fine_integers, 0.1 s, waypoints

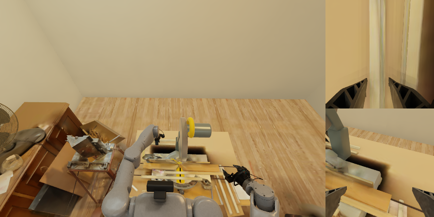R 249 -419 299, 76 25 -60, 33 -94 2, 78. L 591 61 18, 21 -14 -97, -98 -3 -21, 25. Camera -80 -26 1239, 66 4 -75, 3 -100 -2
24877,-41908,29869,-26532,-4625,-13384,7840,59065,6119,1774,-21898,21484,-3908,2531

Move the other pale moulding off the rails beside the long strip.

24877,-41908,29869,-26532,-4625,-13384,7840,59065,6119,2774,-21918,21459,-3833,2489
